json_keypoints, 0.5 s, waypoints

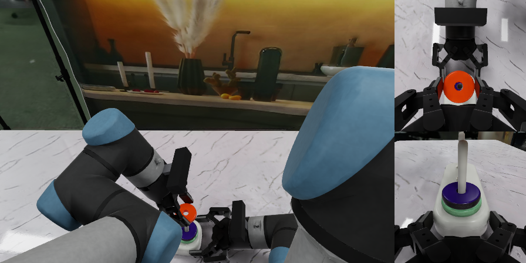R 374 -1 27, 13 90 -42, 99 -14 1, 83. L 378 21 161, -5 -44 -90, -99 13 0, 48. Camera 79 -9 727, 70 0 -71, 0 -100 0
{"right": {"points": [358.3, -108.7, 78.3, 323.0, 5.9, 27.0, 424.5, -8.3, 27.9]}, "left": {"points": [384.9, 73.8, 268.5, 344.9, 25.7, 160.6, 411.9, 17.0, 160.9]}}

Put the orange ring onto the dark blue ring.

{"right": {"points": [358.3, -109.0, 77.4, 341.3, 3.0, 26.6, 404.2, -5.4, 26.6]}, "left": {"points": [383.2, 72.0, 262.8, 362.3, 21.9, 154.9, 389.6, 18.1, 154.9]}}
